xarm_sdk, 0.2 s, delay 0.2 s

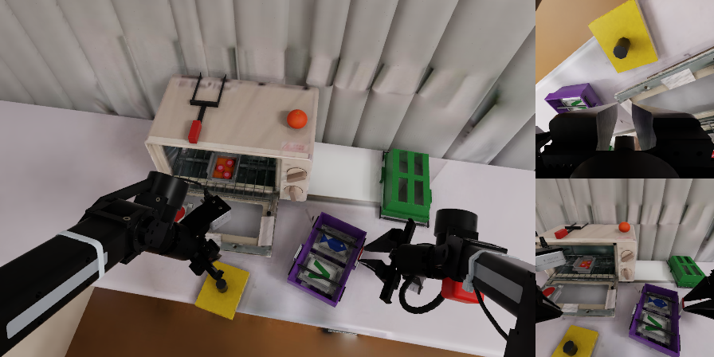R 330 -164 91, 26 65 -71, 94 -35 2, 29. L 273 135 142, 20 -41 -89, 62 76 -20, 16. Camera 47 -2 793, 53 8 -84, 14 -99 0
right.set_servo_cartesian([330.5, -163.8, 90.8, 178.4, -44.4, 70.8])
right.set_gripper_position(293)
left.set_servo_cartesian([272.8, 134.9, 141.7, -167.1, 24.0, 145.9])
left.set_gripper_position(166)

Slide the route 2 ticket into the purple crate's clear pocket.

right.set_servo_cartesian([330.1, -164.0, 77.4, 178.4, -44.4, 70.8])
right.set_gripper_position(237)
left.set_servo_cartesian([272.9, 134.8, 141.8, -167.0, 24.0, 145.9])
left.set_gripper_position(164)
